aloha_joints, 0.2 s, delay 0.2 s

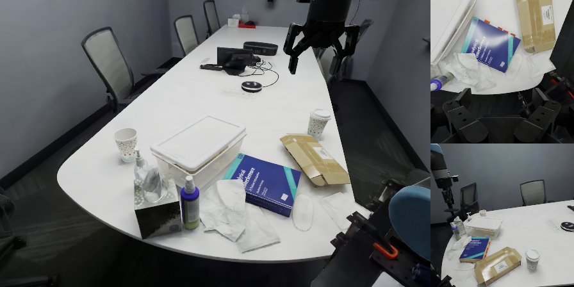R joints -194 -111 116 -95 -91 25, 360 43 440, -1 -1 -100, -64 -77 2, 85. Camera 87 563 619, 62 -53 -59, -63 -77 3
[-3.389, -1.931, 2.027, -1.657, -1.588, 0.442, 1.00]

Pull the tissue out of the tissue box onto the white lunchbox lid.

[-3.054, -1.631, 1.999, -1.923, -1.576, 0.652, 1.00]
